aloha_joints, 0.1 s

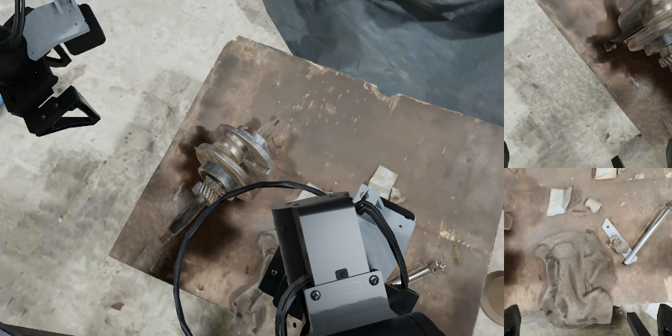R joints 39 81 81 -68 15 39, 270 -143 216, 44 3 -90, -3 -100 -5, 89. L joints -5 88 91 -69 12 27, 343 241 234, 38 -24 -89, -57 -82 -1, 98. Camera 149 -101 704, 37 18 -91, 43 -90 0
[-0.095, 1.538, 1.596, -1.213, 0.209, 0.465, 1.00, 0.686, 1.415, 1.422, -1.188, 0.261, 0.677, 0.91]

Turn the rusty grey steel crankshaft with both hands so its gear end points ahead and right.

[-0.137, 1.612, 1.618, -1.180, 0.277, 0.584, 1.00, 0.788, 1.500, 1.435, -1.149, 0.324, 0.843, 0.90]
